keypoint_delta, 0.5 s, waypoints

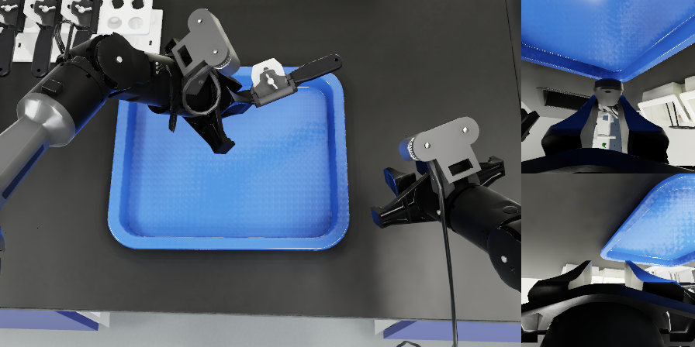R 183 709 269, -30 73 61, -92 -4 -40, 38. L -30 715 377, 67 70 25, -42 8 90, 23. Camera 846, 0 94 35, 100 0 0

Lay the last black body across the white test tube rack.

R498502508508493510500498505 L500500499509499481489503523
